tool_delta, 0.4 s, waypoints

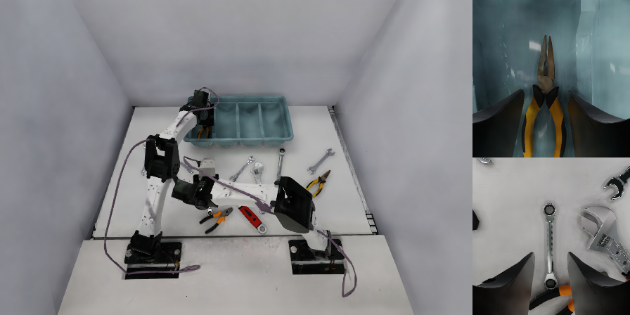R -102 773 318, -3 75 66, 100 1 4, 39. L -151 802 712, 2 73 68, 100 2 -5, 52. Camera 852, 1 85 53, 100 -1 0

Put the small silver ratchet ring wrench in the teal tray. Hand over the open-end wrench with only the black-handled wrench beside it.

R498505504497501499499 L550479413502510496486
